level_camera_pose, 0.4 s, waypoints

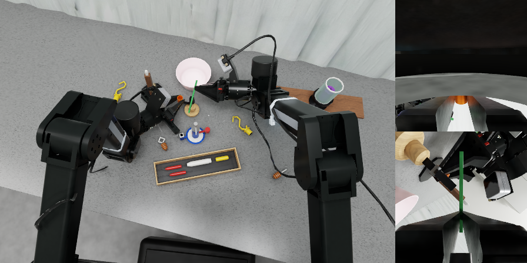R 14 628 374, -97 19 15, -24 -72 -65, 4. L -44 692 372, 75 18 64, -65 0 76, 18. Camera 743, 2 93 36, 100 -2 0
R503657344403519515476428435004 L489673343575518564435500576018

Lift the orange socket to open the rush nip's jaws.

R503657344403520516475428435002 L489673343574522564436493576000
